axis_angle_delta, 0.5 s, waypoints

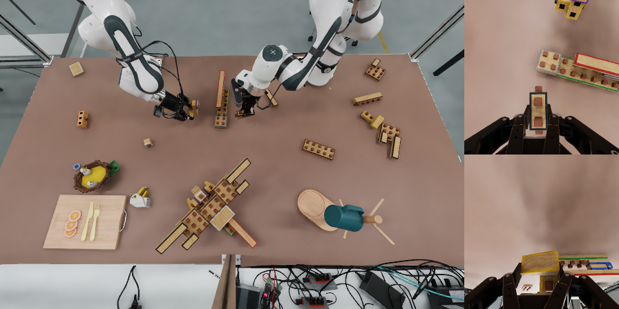R 281 -195 80, 3 68 -73, -100 5 1, 64. L 306 72 123, 3 -24 -97, -98 -21 3, 32. Camera 827 28 939, -34 -2 -94, 0 100 -2

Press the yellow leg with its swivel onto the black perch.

right position: 1.1 1.0 -0.3; rotation: 0.87 -0.28 -0.40 2.4; gripper: 2.3
left position: -1.1 -7.2 0.0; rotation: -0.06 -0.10 -0.99 9.4; gripper: 0.0
